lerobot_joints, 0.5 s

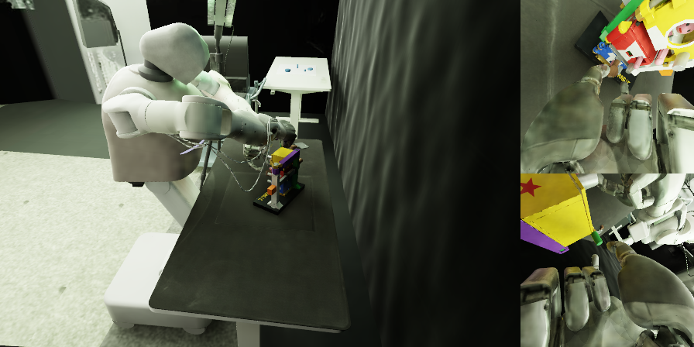R joints 114 -26 -34 97 -53 -20 -16, 476 83 249, -2 62 -78, -99 -10 -5, 29, tips -52 -76 196, -49 -112 195, -28 -79 96, -7 -84 89, 10 -90 78. L joints 52 -56 17 103 141 -41 8, 405 87 111, 74 -44 -51, -51 -86 2, 37, tips -46 71 196, -44 116 196, -25 77 97, -6 79 93, 13 85 83. Camera 473 -1095 816, -6 84 -53, 100 7 0
{"right_j1.pos": 114.3, "right_j2.pos": -26.4, "right_j3.pos": -34.3, "right_j4.pos": 97.3, "right_j5.pos": -53.2, "right_j6.pos": -19.6, "right_j7.pos": -16.4, "right_grip.pos": 30, "right_thumb_x.pos": -51.9, "right_thumb_y.pos": -75.9, "right_thumb_z.pos": 195.8, "right_index_x.pos": -49.4, "right_index_y.pos": -112.1, "right_index_z.pos": 194.9, "right_middle_x.pos": -27.6, "right_middle_y.pos": -79.5, "right_middle_z.pos": 96.2, "right_ring_x.pos": -7.1, "right_ring_y.pos": -83.6, "right_ring_z.pos": 89.0, "right_little_x.pos": 10.0, "right_little_y.pos": -90.1, "right_little_z.pos": 78.5, "left_j1.pos": 52.4, "left_j2.pos": -55.8, "left_j3.pos": 16.9, "left_j4.pos": 102.6, "left_j5.pos": 140.7, "left_j6.pos": -41.3, "left_j7.pos": 7.9, "left_grip.pos": 38, "left_thumb_x.pos": -45.6, "left_thumb_y.pos": 70.7, "left_thumb_z.pos": 195.9, "left_index_x.pos": -43.7, "left_index_y.pos": 116.2, "left_index_z.pos": 195.6, "left_middle_x.pos": -25.5, "left_middle_y.pos": 77.0, "left_middle_z.pos": 97.0, "left_ring_x.pos": -6.1, "left_ring_y.pos": 78.6, "left_ring_z.pos": 92.7, "left_little_x.pos": 13.0, "left_little_y.pos": 84.7, "left_little_z.pos": 83.5}

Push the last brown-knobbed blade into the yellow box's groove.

{"right_j1.pos": 114.3, "right_j2.pos": -26.4, "right_j3.pos": -34.3, "right_j4.pos": 97.3, "right_j5.pos": -53.2, "right_j6.pos": -19.6, "right_j7.pos": -16.4, "right_grip.pos": 32, "right_thumb_x.pos": -51.8, "right_thumb_y.pos": -76.2, "right_thumb_z.pos": 195.7, "right_index_x.pos": -49.2, "right_index_y.pos": -111.7, "right_index_z.pos": 194.8, "right_middle_x.pos": -27.6, "right_middle_y.pos": -79.5, "right_middle_z.pos": 96.2, "right_ring_x.pos": -7.1, "right_ring_y.pos": -83.7, "right_ring_z.pos": 88.9, "right_little_x.pos": 10.0, "right_little_y.pos": -90.1, "right_little_z.pos": 78.5, "left_j1.pos": 46.8, "left_j2.pos": -66.3, "left_j3.pos": 26.6, "left_j4.pos": 104.4, "left_j5.pos": 140.9, "left_j6.pos": -50.9, "left_j7.pos": 4.8, "left_grip.pos": 41, "left_thumb_x.pos": -45.6, "left_thumb_y.pos": 70.8, "left_thumb_z.pos": 195.9, "left_index_x.pos": -43.7, "left_index_y.pos": 116.2, "left_index_z.pos": 195.6, "left_middle_x.pos": -25.5, "left_middle_y.pos": 77.0, "left_middle_z.pos": 97.0, "left_ring_x.pos": -6.1, "left_ring_y.pos": 78.6, "left_ring_z.pos": 92.8, "left_little_x.pos": 12.9, "left_little_y.pos": 84.9, "left_little_z.pos": 83.3}
